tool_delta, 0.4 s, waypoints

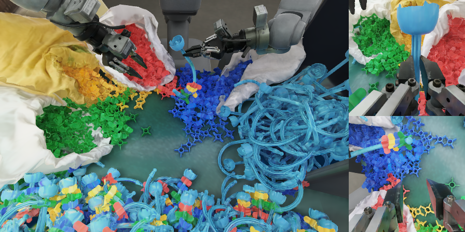R -93 435 362, 52 85 4, -38 27 -88, 33. L 39 467 466, -96 29 0, 2 9 100, 10. Camera 757, 0 89 45, 100 0 0

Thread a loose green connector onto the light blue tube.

R499500500500500500501 L466477529498481513490
